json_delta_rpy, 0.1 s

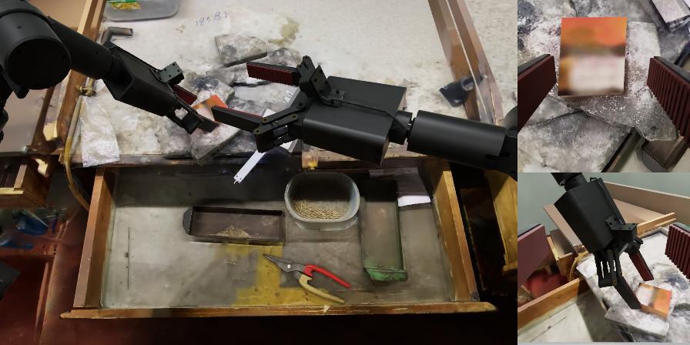R 555 41 257, 37 91 -18, 91 -39 -13, 85. L 648 129 73, 30 -39 -87, -79 -61 1, 70. Camera 232 -34 656, 45 7 -89, 6 -100 -4

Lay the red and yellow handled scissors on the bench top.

{"left": {"position": {"x": -2.9, "y": 1.5, "z": 4.3}, "grip": 0.84}}
